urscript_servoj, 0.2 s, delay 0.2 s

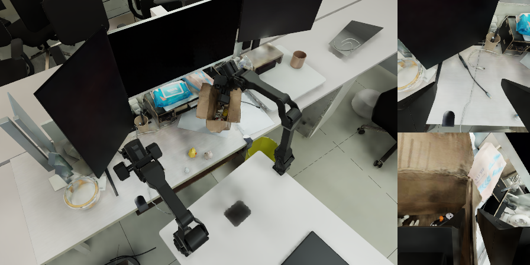R joints 6 99 97 -46 6 -40, 467 -275 252, 67 -3 -75, 51 -72 48, 13. L joints 0 72 80 -49 1 0, 352 298 300, 75 -3 -66, -2 -100 2, 85. Camera -224 422 1230, 45 -36 -82, -62 -78 0
servoj([0.1059, 1.7279, 1.6918, -0.8081, 0.1049, -0.6957]) # right
rq_move(216) # right
servoj([-0.0069, 1.2530, 1.3943, -0.8596, 0.0190, -0.0022]) # left
rq_move(2) # left

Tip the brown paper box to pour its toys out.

servoj([0.0755, 1.6778, 1.6201, -0.7570, 0.1525, -0.9457]) # right
rq_move(255) # right
